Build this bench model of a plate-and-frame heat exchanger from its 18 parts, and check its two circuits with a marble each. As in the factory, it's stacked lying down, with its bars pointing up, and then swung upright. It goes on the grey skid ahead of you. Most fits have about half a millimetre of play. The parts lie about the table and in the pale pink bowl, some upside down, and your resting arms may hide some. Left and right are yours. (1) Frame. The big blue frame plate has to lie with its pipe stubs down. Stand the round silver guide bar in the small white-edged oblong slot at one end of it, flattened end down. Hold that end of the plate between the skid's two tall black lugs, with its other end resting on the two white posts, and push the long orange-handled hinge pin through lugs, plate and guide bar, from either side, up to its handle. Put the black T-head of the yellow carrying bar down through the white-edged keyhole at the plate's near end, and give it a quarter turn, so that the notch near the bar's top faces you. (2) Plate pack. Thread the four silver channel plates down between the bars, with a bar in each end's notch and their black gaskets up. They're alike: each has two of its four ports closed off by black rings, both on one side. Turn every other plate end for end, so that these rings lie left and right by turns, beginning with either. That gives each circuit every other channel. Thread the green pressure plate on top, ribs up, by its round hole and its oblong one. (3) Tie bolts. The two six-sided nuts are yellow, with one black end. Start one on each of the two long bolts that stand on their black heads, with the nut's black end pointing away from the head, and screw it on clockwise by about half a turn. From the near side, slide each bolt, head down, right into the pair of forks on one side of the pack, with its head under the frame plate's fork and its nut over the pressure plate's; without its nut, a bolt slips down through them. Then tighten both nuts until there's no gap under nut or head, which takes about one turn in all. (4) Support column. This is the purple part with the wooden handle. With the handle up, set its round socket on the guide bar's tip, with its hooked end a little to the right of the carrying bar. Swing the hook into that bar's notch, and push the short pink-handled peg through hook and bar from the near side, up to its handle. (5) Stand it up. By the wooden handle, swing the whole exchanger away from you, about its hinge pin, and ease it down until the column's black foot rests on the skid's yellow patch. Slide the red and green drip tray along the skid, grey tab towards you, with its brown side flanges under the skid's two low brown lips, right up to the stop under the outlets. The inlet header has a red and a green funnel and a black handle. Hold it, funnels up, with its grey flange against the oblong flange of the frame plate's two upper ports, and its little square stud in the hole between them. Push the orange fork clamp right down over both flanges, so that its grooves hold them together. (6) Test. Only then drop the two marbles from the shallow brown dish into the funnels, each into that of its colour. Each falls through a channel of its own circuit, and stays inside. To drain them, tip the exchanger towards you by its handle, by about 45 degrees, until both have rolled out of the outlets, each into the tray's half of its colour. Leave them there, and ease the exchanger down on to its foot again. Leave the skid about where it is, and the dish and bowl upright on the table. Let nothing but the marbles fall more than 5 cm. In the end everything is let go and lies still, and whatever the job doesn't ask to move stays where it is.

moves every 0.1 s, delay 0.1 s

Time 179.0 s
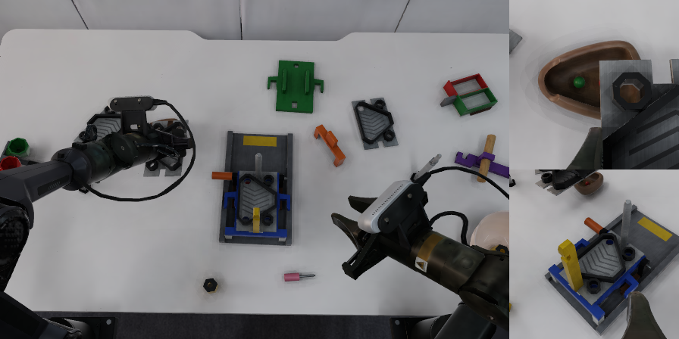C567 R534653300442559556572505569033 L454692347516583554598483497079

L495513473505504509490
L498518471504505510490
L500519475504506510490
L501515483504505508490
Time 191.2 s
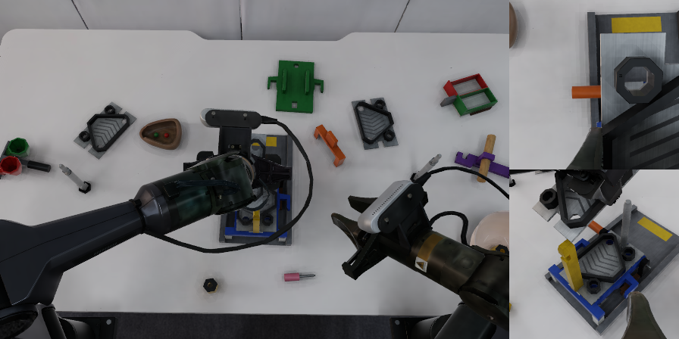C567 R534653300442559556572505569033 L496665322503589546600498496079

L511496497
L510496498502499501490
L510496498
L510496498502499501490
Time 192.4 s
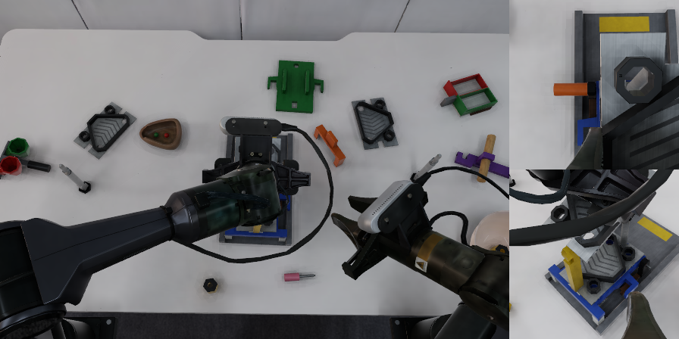C567 R534653300442559556572505569033 L502665320501588548600500498079

L501497500
L500497501
L500498501
hold
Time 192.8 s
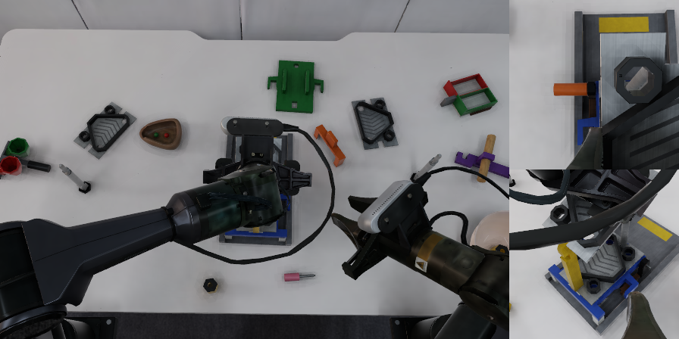C567 R534653300442559556572505569033 L502665320501587549600500498079

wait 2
L501503501498500499490
L502507501495501499490
L502511501493501499490
L500516501491500500490
L500518500490500500490
L500519499489500500490
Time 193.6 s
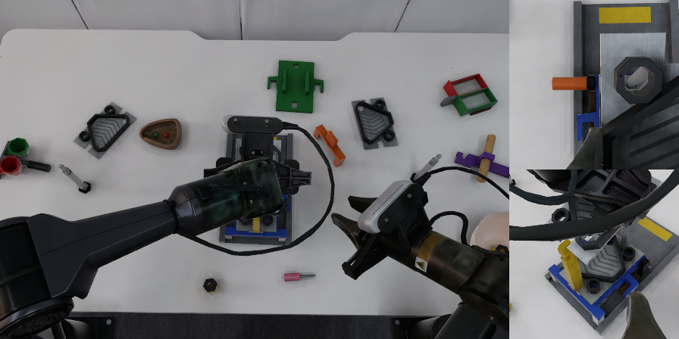C567 R534653300442559556572505569033 L502668321500591542600500498079

L501518499489500500490
L501516499490500500490
L501513499492500500490
L500512499494500500490
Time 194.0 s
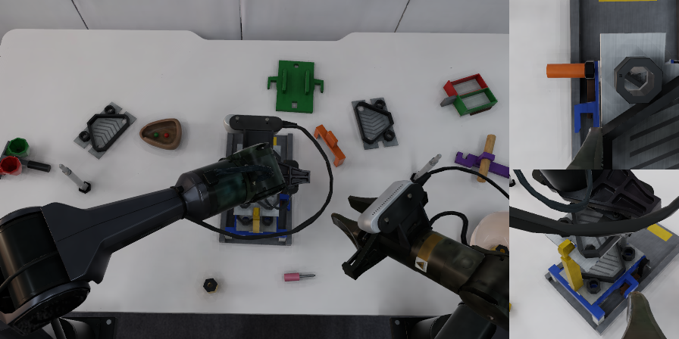C567 R534653300442559556572505569033 L502673321501594533600500498079

L501511499495500499490
L501510500497500499490
L500509500
L501509500
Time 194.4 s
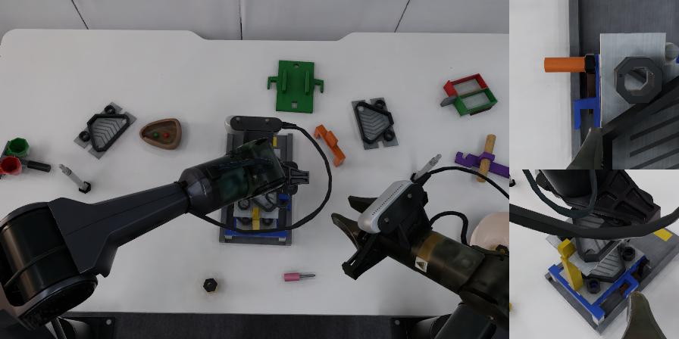C567 R534653300442559556572505569033 L502675321500595530600501498079

L501509500
L500509499
L499507499
L499506499
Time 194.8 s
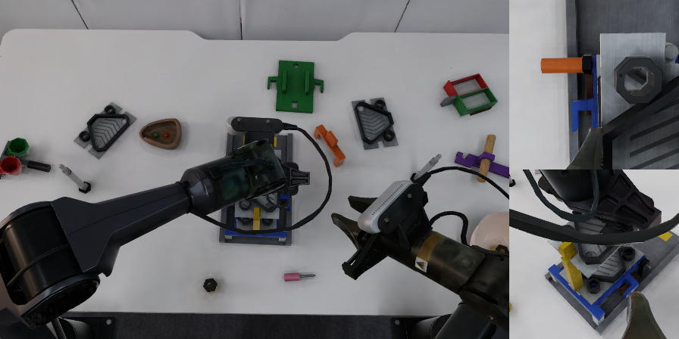C567 R534653300442559556572505569033 L502676321500595530600501497079

L499506500
L499505500
L500504500
L500503499
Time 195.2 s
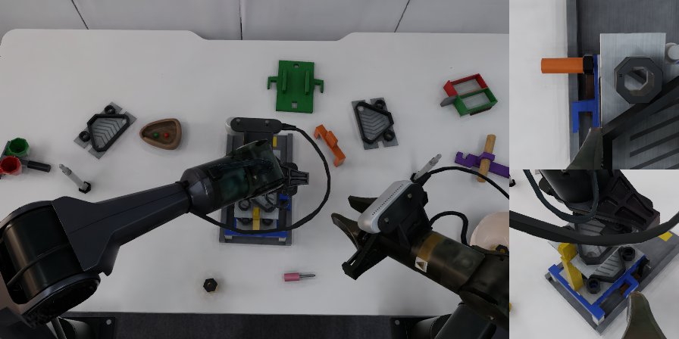C567 R534653300442559556572505569033 L502677321501595530600500498079

L500502499
hold
hold
hold
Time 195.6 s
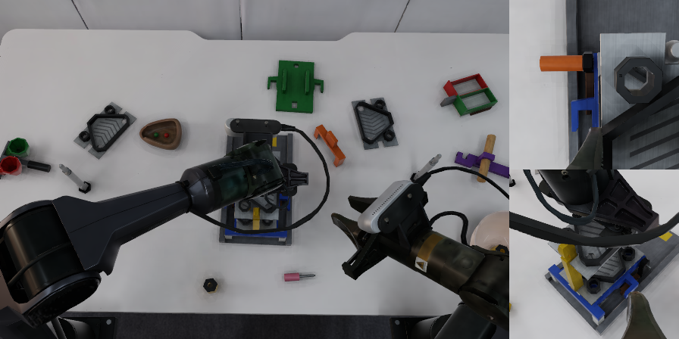C567 R534653300442559556572505569033 L502677321501596529600500498079

hold
L500508499493500500490
L499517497487500501490
L500524498487500500490
L501525498490500500490
L501524499495500500490
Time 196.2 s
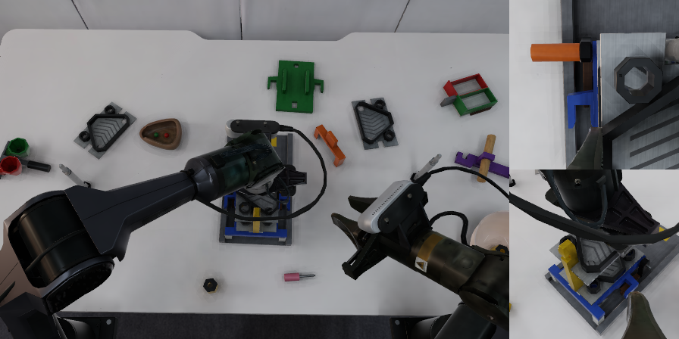C567 R534653300442559556572505569033 L501685320501599517600500498079

L502522501
L502518501
L501515500
L500513500
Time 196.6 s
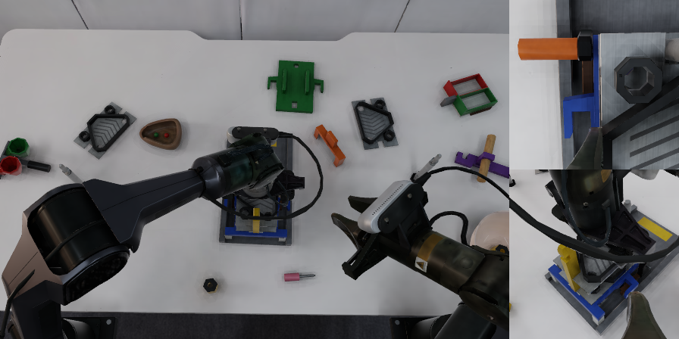C567 R534653300442559556572505569033 L502691320501599515600500498079

L500511500
L500510500
L500507500
L500507500
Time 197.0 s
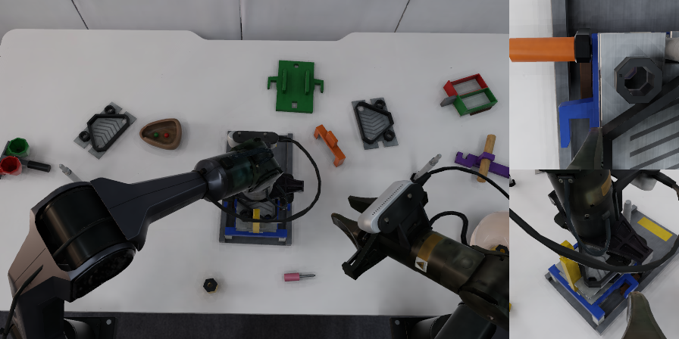C567 R534653300442559556572505569033 L502695320501599515600499498079

L500507501
L500508501
L499507500
L499504500
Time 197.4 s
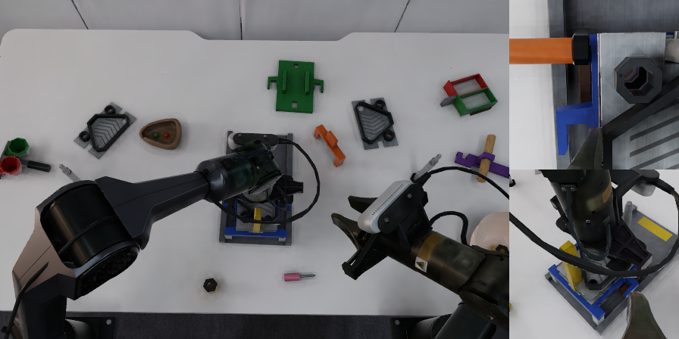C567 R534653300442559556572505569033 L502697320501599515600499498079

hold
hold
hold
hold
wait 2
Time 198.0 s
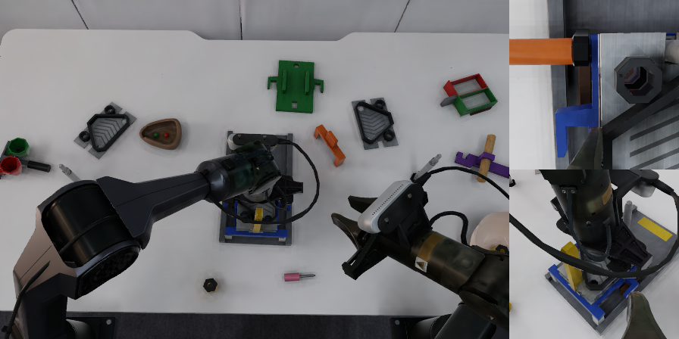C567 R534653300442559556572505569033 L502697320501599515600499498079

hold
hold
hold
hold
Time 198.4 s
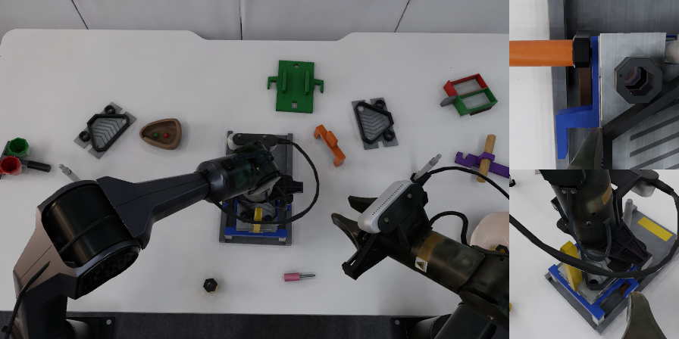C567 R534653300442559556572505569033 L502697321501599516600499498079

hold
L499501499500500501515
L499501499500500501515
L499501500500500501513
hold
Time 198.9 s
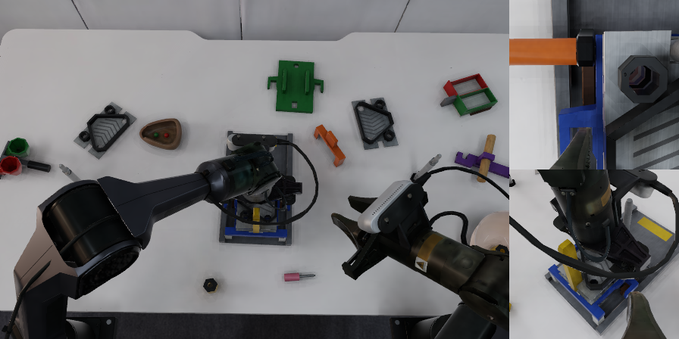C567 R534653300442559556572505569033 L501698320500599515600500499093

L501498500
L501498500
L501498500
L501498500
L502498500
L502498500
L502498501
L502498501
L502498501
hold
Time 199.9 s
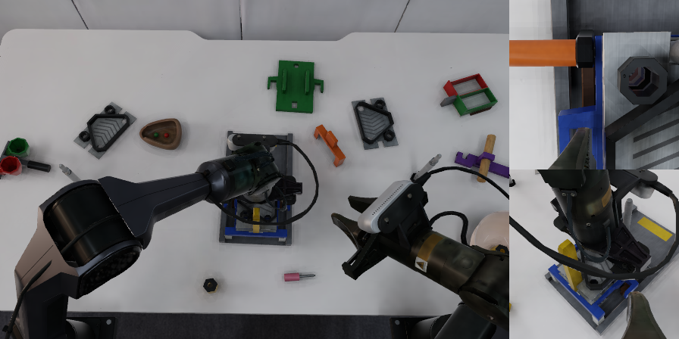C567 R534653300442559556572505569033 L502697321501599516600500498093

hold
hold
hold
R501499515498504497540 L500489497
R502498529496508494540 L500478495
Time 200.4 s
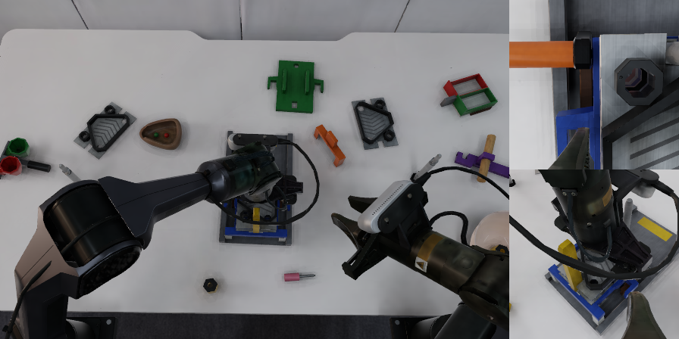C567 R534654301443560556573505568047 L502697321501599516600500498093

R505498541494510492540 L500472494
R507498544493511492532 L500471495
R509501544493511492519 L500474495
R506501529495507495507 L500484496
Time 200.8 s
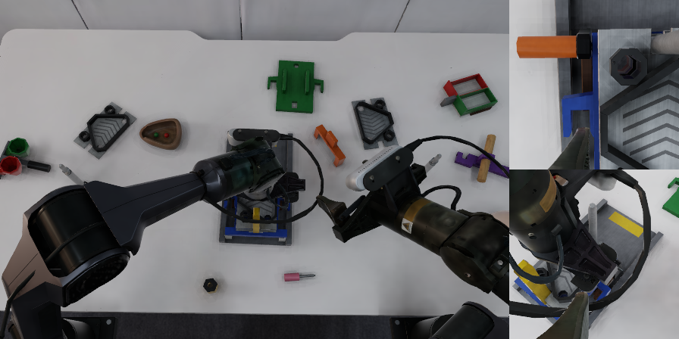C567 R535654315456569558581503558098 L502688319500599517600500498093

R509503529495507495500 L500484495
R512505532494507494500 L499482495
R514506539493509494500 L499478494
R510504528495506496500 L500482495
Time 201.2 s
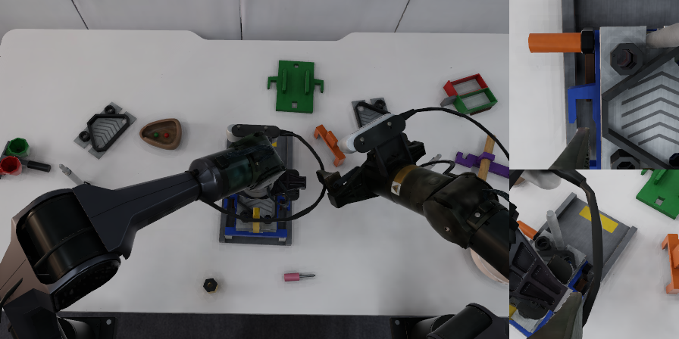C567 R538657326466575556586501551099 L502683319500599517600501498093

R512507527494507497500 L499480494500503497500
R515510529493507496500 L498477492501505495500
R518512535492509496500 L496473491502507494500
R513508525494506497500 L496482492501505496500
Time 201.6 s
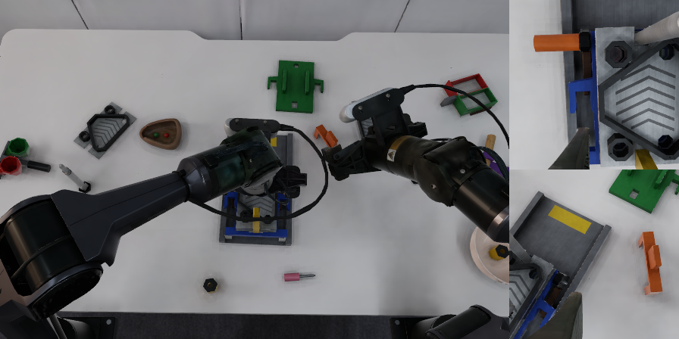C567 R543660336474581553590501543099 L501675318504598519600497494093

R514509523495506498500 L493484491501507496500
R517512525494506497500 L490484489502509495500
R522515531493507497500 L489480488504511493500
R516511522495505498500 L493484492504508493500
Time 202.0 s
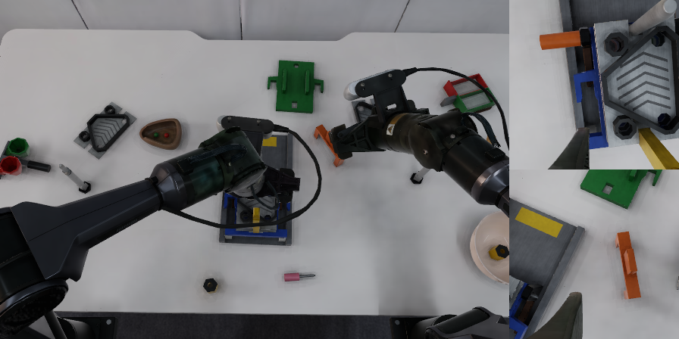C567 R548665345481585549593500536099 L498669314510597521599493484093

R517512521495505498500 L493485493504508493500
R519515523494506498500 L491485492505509493500
R523519527493507498500 L489484490506510492500
R518513519495505498500 L493488493504507494500
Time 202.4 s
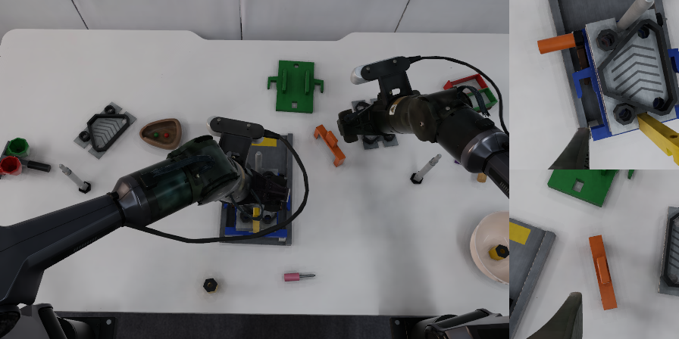C567 R554671353487588545596500529099 L495664311519595525596488473093

R518515517495505498500 L492489493505507494500
R520518519495505498500 L490489492506508493500
R524523523494506499500 L488487490507510492500
R519516516495504499500 L492490494505507493500
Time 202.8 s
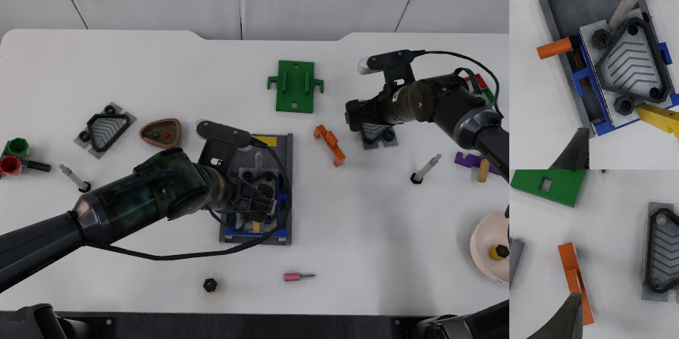C567 R560678359491591541597499523099 L492660308527592528592485463093

R518518515496504499500 L492490493506507494500
R519521516496504499500 L490490491508508493500
R521526519495505499500 L487489489509510493500
R520530520496504499500 L485489487512511492500
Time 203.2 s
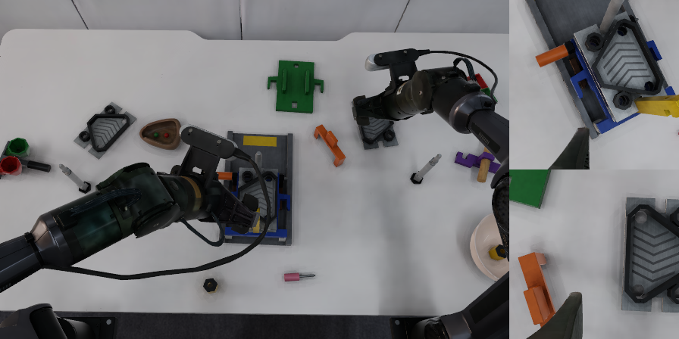C567 R566687364494593536598499518099 L488656305535588533587483453093

R516532520497504500500 L483489486513512491500
R510522514 L487492490510509493500
R505520514 L487493489512509493500
R501518515 L485493488513509492500
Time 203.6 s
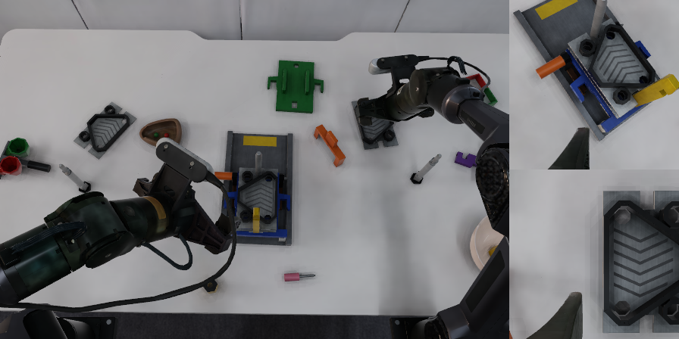C567 R570697368496595531599499515099 L483653300545581538579484441093

R500513514 L488495491511508493500
R500505509 L489496492511507494500
R500498507 L489497492511507494500
R501495506 L488498491512506494500
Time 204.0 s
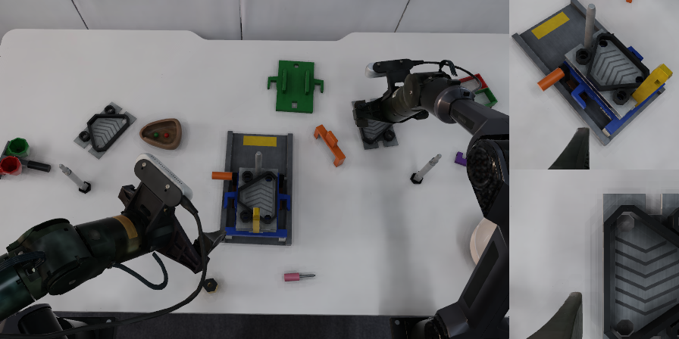C567 R570702369496595531599499515099 L478652296554573543572488431093

R501495505 L492498494509504496500
R501495505 L494499496507503496500
R501495505 L495499497507503496500
R501496504 L494499497508503497500
